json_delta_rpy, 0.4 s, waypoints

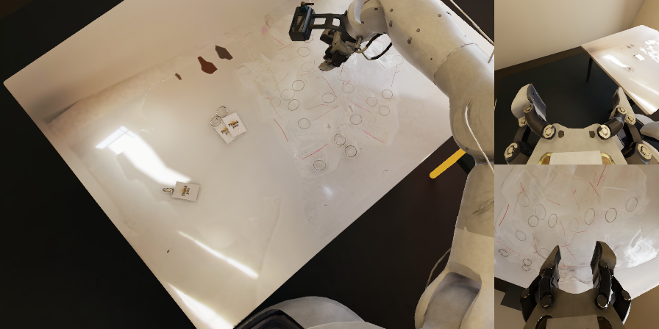R 543 -464 73, 24 19 -95, 61 -79 -1, 58. L 357 446 318, 89 -37 -26, -39 -92 0, 126. Camera 191 10 1061, 24 -18 -95, -59 -81 0

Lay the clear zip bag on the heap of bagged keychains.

{"right": {"position": {"x": 1.8, "y": -0.7, "z": -10.8}, "rotation": {"roll": 0.0, "pitch": -0.1, "yaw": 0.4}, "grip": 0.40}}
